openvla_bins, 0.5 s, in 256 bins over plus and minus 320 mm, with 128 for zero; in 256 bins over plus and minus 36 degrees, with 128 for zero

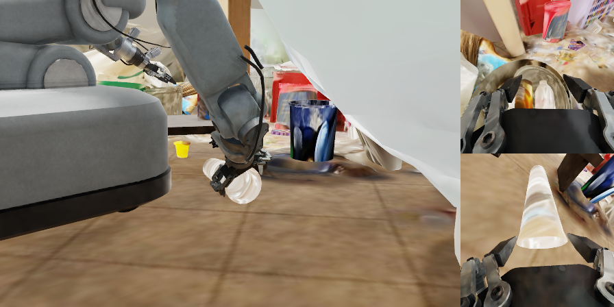R 28 72 1186, 5 50 86, 84 -49 23, 101. L -232 -277 2013, 71 48 51, 49 18 -85, 81. Camera 339, 1 -98 -21

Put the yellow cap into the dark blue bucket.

128 128 128 128 127 128 255 128 128 128 128 128 128 205
